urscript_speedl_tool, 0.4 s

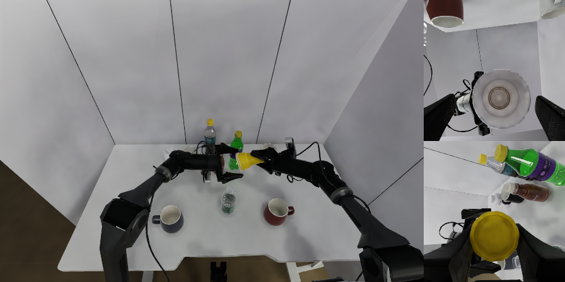R 172 574 482, -75 34 57, 42 91 1, 48. L 101 595 473, 98 16 11, -8 -14 99, 99. Camera 845, 1 71 70, 100 -1 0

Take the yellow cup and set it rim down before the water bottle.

speedl(in_tool([-0.019, 0.006, -0.008, -0.08, -0.04, -0.06]), a=5) # right
rq_move(140) # right
speedl(in_tool([0.006, -0.016, -0.134, 0.02, 0.13, 0.18]), a=5) # left
rq_move(0) # left
